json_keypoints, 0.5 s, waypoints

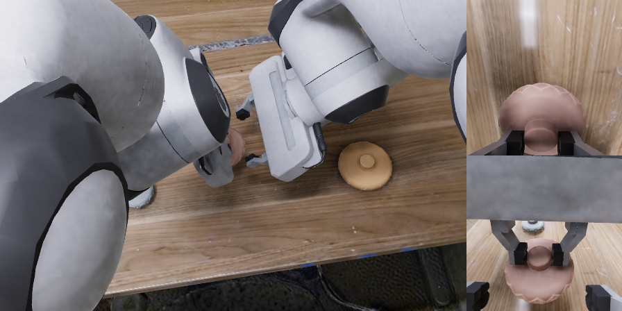R 493 -61 93, 0 75 -66, 100 0 0, 77. L 493 -20 93, -1 -37 -93, 100 0 -1, 26. Camera 83 34 797, 47 -8 -88, -17 -99 0
{"right": {"points": [491.9, -151.6, 171.7, 444.1, -61.2, 92.4, 541.0, -61.5, 92.8]}, "left": {"points": [493.5, 23.9, 204.3, 515.7, -20.0, 92.4, 469.5, -20.1, 92.8]}}

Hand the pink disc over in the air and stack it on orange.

{"right": {"points": [492.7, -130.6, 158.3, 444.0, -41.7, 77.7, 541.6, -41.8, 77.7]}, "left": {"points": [493.4, 24.1, 204.1, 512.9, -20.0, 92.4, 472.1, -20.0, 92.7]}}
